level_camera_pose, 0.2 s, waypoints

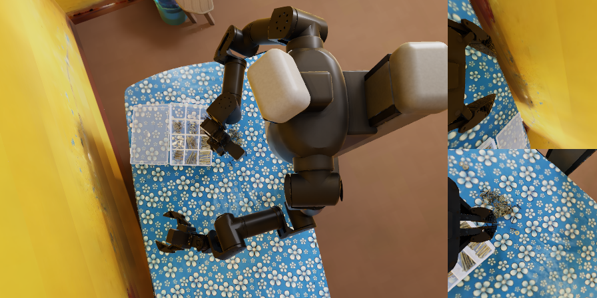R -1 1375 239, 15 98 -14, -67 0 -74, 5. L -257 1305 -73, -80 57 19, 25 2 97, 92. Camera 1433, 0 98 18, 100 0 0
R500844310515598486433500426005 L436826232420557519525502597092

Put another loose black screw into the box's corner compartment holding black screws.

R497843317516598485432500426000
